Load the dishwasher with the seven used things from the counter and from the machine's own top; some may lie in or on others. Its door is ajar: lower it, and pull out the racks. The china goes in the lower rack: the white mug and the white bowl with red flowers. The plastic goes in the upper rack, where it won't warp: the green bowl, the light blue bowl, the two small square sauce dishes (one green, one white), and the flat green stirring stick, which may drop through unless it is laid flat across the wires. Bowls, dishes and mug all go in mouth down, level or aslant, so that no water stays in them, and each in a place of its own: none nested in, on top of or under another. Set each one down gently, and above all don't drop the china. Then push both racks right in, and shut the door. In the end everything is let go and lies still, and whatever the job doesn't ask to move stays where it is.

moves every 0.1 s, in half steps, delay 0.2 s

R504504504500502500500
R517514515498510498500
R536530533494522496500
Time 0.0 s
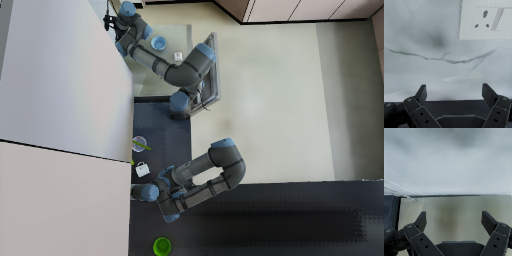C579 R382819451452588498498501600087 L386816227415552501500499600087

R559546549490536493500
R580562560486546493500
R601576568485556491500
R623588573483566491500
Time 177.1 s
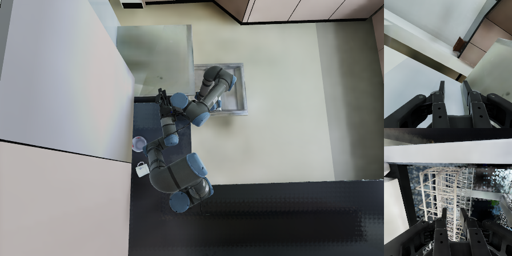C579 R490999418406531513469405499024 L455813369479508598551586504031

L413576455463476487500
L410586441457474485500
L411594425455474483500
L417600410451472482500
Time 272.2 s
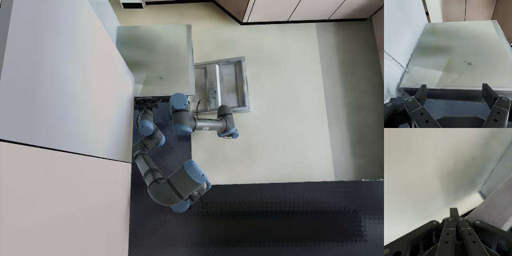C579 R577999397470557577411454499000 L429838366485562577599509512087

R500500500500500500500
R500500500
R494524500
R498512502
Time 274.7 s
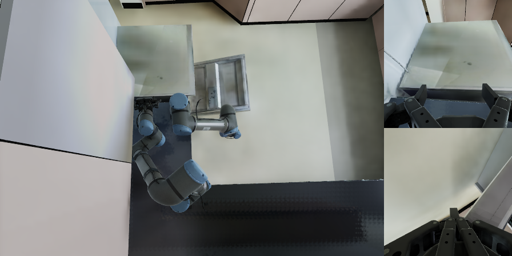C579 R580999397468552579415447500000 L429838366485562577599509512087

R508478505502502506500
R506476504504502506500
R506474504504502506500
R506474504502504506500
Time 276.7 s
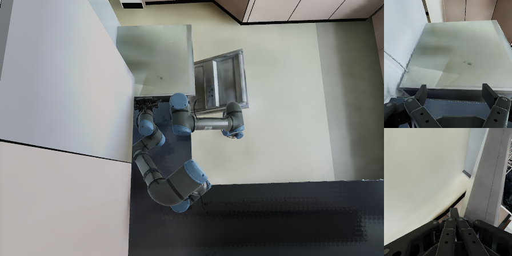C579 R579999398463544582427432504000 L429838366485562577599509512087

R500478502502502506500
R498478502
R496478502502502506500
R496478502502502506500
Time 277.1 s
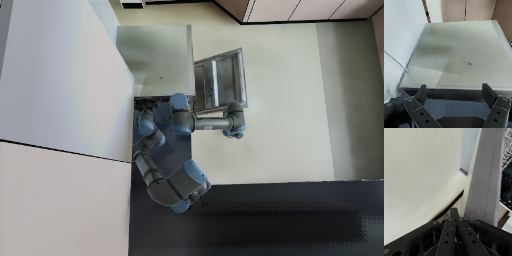C579 R578999398462542583430429504000 L429838366485562577599509512087

R496478504502502506500
R496480504500502504500
R496478502500502506500
R496480502502502506500
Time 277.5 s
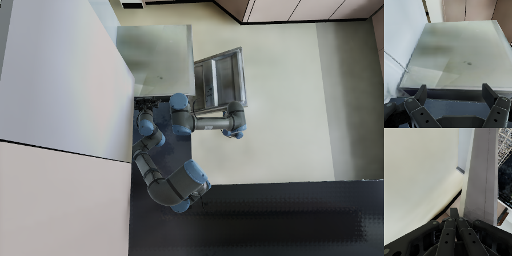C579 R576999398462540583433426505000 L429838366485562577599509512087

R494480502502502506500
R494480502502502504500
R494478502500502506500
R494480502500502506500
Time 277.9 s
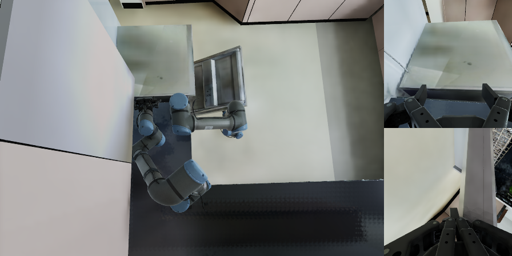C579 R575999398461539584435424505000 L429838366485562577599509512087

R494480502502502506500
R494480502502502506500
R494480502502502506500
R494480502499502508500
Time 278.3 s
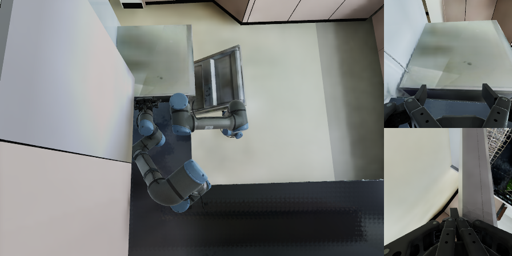C579 R573999398461538584438422506000 L429838366485562577599509512087

R492480501499502508500
R492480501501502508500
R492480501502502506500
R492482501502502506500
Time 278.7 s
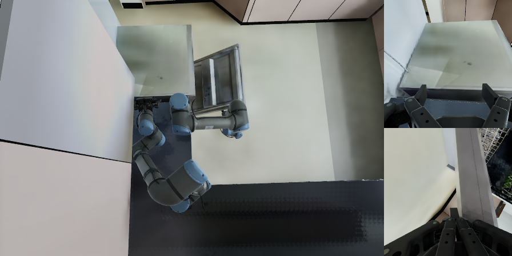C579 R572999398460536584442419507000 L429838366485562577599509512087

R490480501500502506500
R492482501500502506500
R490480501500502506500
R494484502502502506500
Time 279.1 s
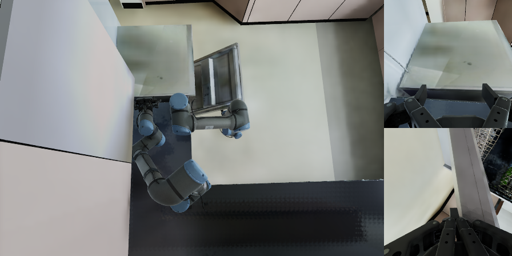C579 R570999398459534585445417507000 L429838366485562577599509512087

R494486502
R498492502
R500496502
hold
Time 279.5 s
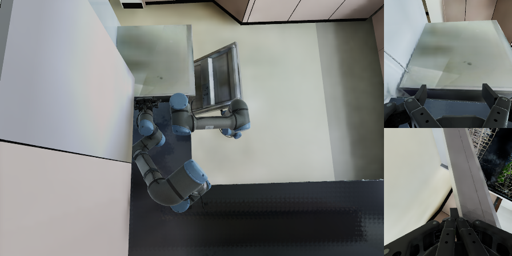C579 R568999398459533585448415507000 L429838366485562577599509512087

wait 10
R500494502500500502500
R498490502500502504500
R492486501500502506500
R490484501500502506500
R490482501500500506500
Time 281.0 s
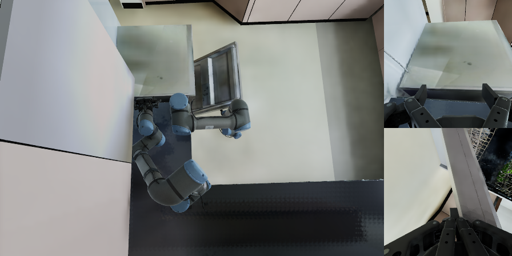C579 R568999398459532585449414508000 L429838366485562577599509512087

R490482503499502508500
R488482503499502508500
R488482503499502508500
R486482501502500506500
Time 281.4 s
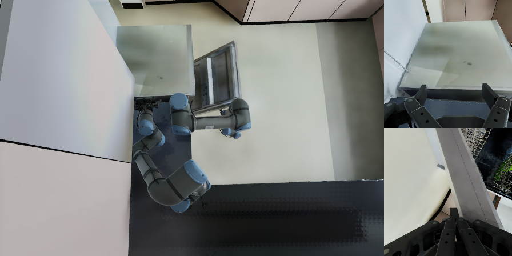C579 R566999397458531585452413509000 L429838366485562577599509512087

R488484501502500506500
R488484501500502506500
R488484501499502508500
R488482501499502508500
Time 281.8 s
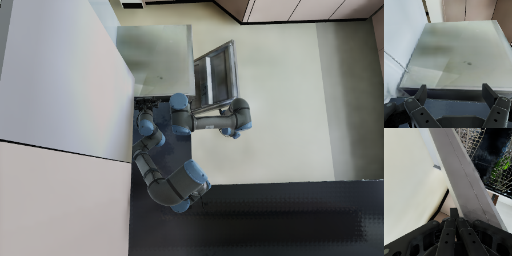C579 R564999397457529586456411509000 L429838366485562577599509512087

R488482501501502508500
R486482501500502506500
R486484501500500506500
R486484501500500506500
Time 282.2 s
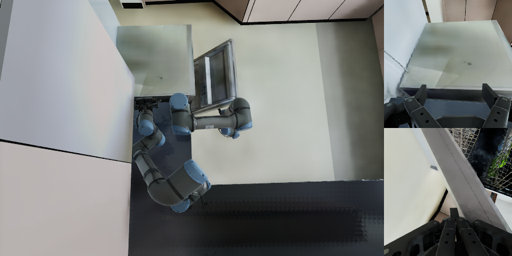C579 R562999397457528586460409509000 L429838366485562577599509512087

R486486501500498506500
R484484503500500506500
R484484503500500506500
R484484503499500508500
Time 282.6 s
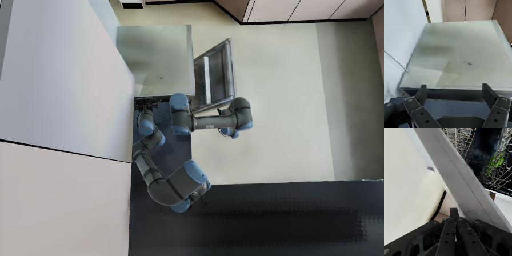C579 R559999397456527586463408510000 L429838366485562577599509512087

R484484501497498508500
R482484501497498508500
R480482501497500508500
R480482501499500508500
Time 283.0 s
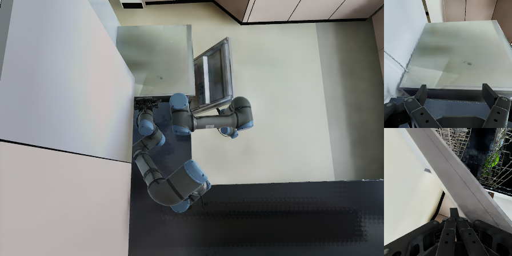C579 R557999398455526586467406510000 L429838366485562577599509512087

R478482500499500508500
R478482500499498508500
R476482500499498508500
R476482500497498508500
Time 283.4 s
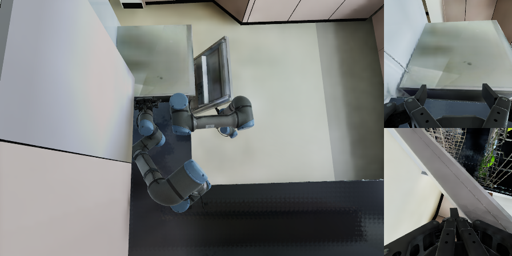C579 R553998398454524585471405511000 L429838366485562577599509512087

R476484500497498508500
R476484500497498508500
R476484500499498508500
R474484500499500508500
